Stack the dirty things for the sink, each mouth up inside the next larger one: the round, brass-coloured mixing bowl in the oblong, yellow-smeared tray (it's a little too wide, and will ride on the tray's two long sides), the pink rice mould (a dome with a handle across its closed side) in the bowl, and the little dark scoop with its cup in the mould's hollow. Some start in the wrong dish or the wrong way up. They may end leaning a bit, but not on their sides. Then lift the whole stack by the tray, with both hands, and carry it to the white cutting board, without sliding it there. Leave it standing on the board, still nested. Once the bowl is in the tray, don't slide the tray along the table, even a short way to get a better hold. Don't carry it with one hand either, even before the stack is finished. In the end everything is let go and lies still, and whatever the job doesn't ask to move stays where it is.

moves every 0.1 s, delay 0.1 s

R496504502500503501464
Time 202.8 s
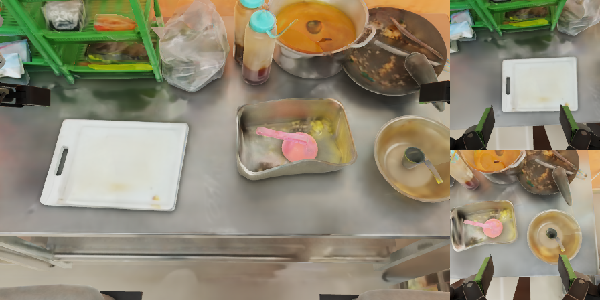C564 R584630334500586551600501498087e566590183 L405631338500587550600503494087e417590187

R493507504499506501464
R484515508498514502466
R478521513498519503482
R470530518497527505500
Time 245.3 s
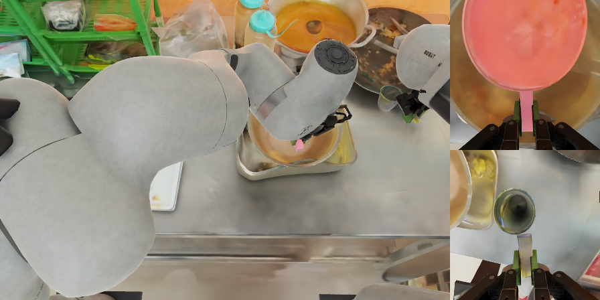C564 R592677352501600499595500530016e569562246 L534700351500599511600499509016e453578278

L500492506
L499493505
L499494503
L498496501
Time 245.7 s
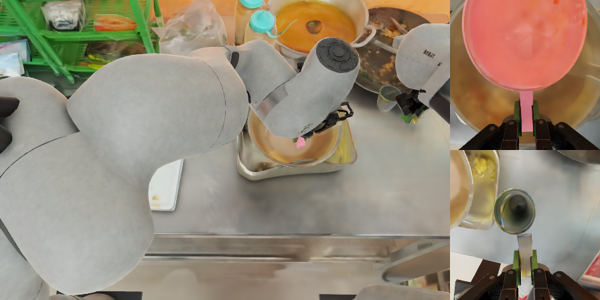C564 R592677352500600499595500531016e569562246 L535698352500599513599499510016e453578279

L497497499
L497498498
L498499498
L498499498
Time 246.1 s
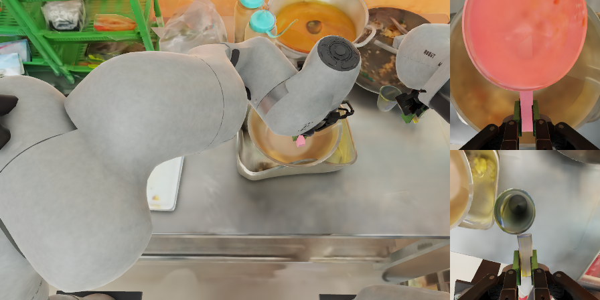C564 R592677352500600499595500531016e569562246 L535698352499599513599500511016e452578279

L499499499
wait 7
L499511500
L499521500
L500530500
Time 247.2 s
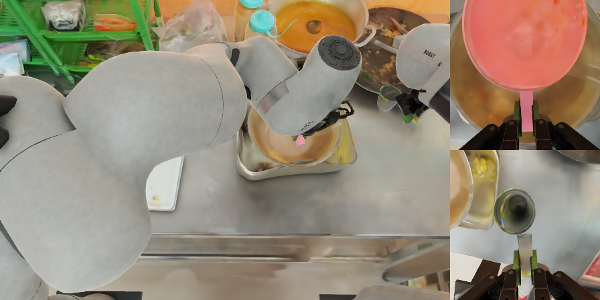C564 R592677352500600499595500531016e569562246 L534699352498599512599501511016e453578280

L501536501
L503537503
L504533504
L504528505
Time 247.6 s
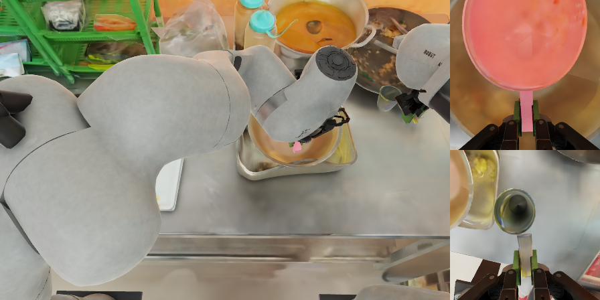C564 R592677352500600499595500531016e569562246 L534706351497599512599502510016e454580281

L504522505
L503519506
L503516506
L503516506
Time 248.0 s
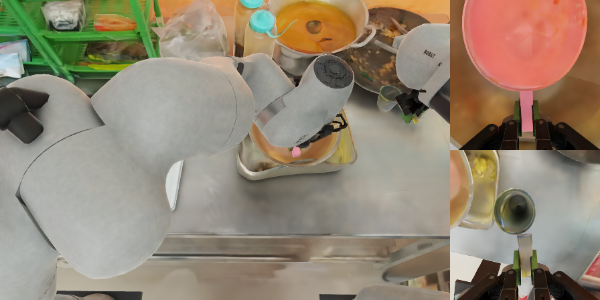C564 R592677352500600499595500531016e569562246 L534710351497599511599502510016e456582283

L503517506
L503518506
L503516506
L502514506
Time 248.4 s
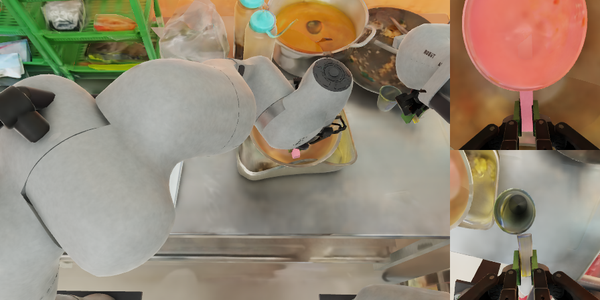C564 R592677352500600499595500531016e569562246 L534712351497599511599501510016e457582283

L502511506
L502509506
L502509507
L502509507
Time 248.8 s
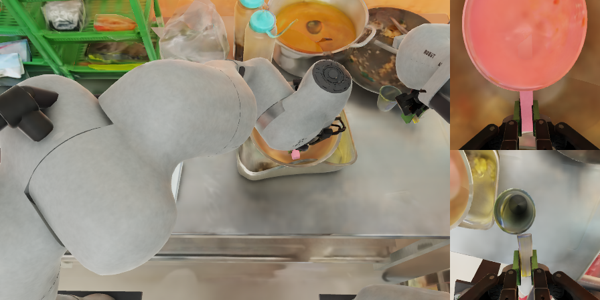C564 R592677352500600499595500531015e569562246 L534712351498599512599501510016e457583283

L502509505
L501507503
L501504501
hold
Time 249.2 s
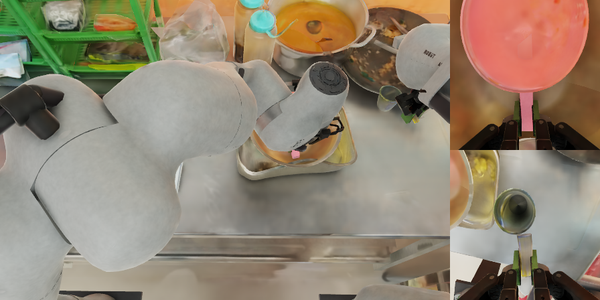C564 R592677352500600499595500531015e569562246 L534714352499599512599500511016e458584284

hold
hold
hold
hold
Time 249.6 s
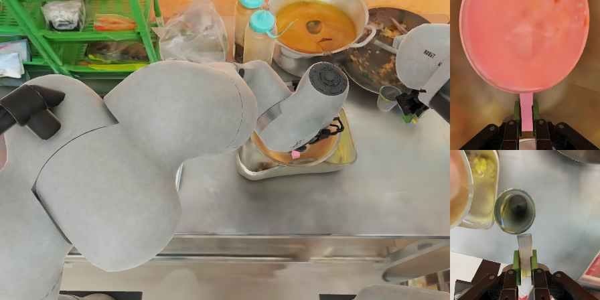C564 R592677352500600499595500531015e569562246 L535714352499599513599500511016e458584284

hold
hold
hold
L500500500500500500529
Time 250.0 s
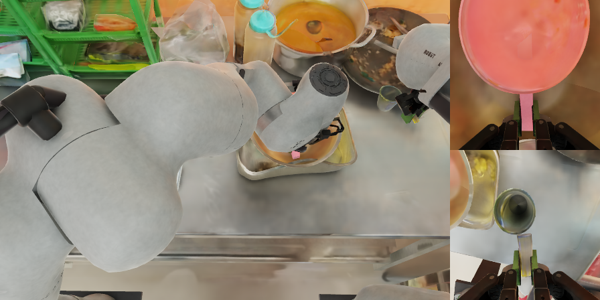C564 R592677352500600499595500531015e569562246 L535715352499599513599500511016e458584284

L500500500500500500529
L500500500500500500529
L500499499500500500519
L502497498500501500507
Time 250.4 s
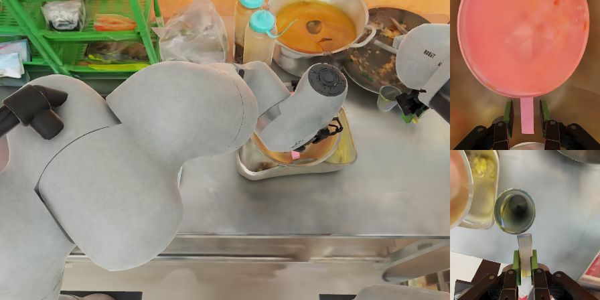C564 R592677352500600499595500531015e569562246 L534716353499599513599500511045e458584284

L502496498
L502496498
L501496498
L501496499
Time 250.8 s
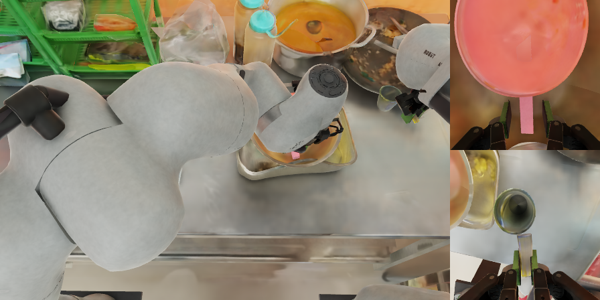C564 R592677352500600499595500531015e569562246 L535715353499599513599500510045e458584284

L500496499
L500497499
L499497499
L499487499
L499477499
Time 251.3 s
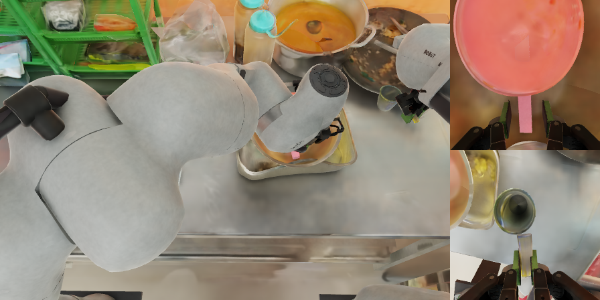C564 R592677352500600499595500531015e569562246 L535715353499599514599499510045e458583284

L498459498
L497445497
L491435496499501500490
L487432495499501498490
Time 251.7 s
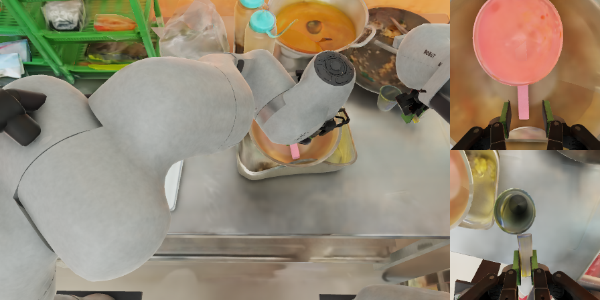C564 R592677352500600499595500531015e569562246 L536701354500599515599499510045e453579280

R491500501 L465451495501504490491
R482500502 L445471494503506482500
R465500505 L424493492504507476500
R451499507 L418503489505507475500
